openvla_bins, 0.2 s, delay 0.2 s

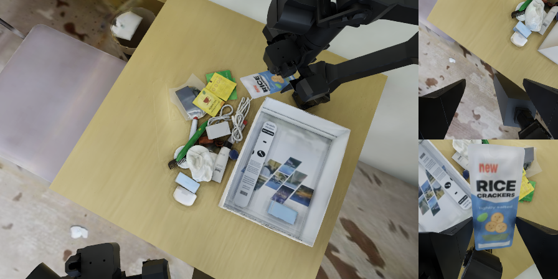R 161 -142 634, -27 37 89, -41 -88 24, 60. L -158 242 509, -4 -1 100, 99 -16 4, 86. Camera 774, 0 -23 -97

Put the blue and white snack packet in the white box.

140 151 122 132 137 92 169 128 128 128 128 128 128 255
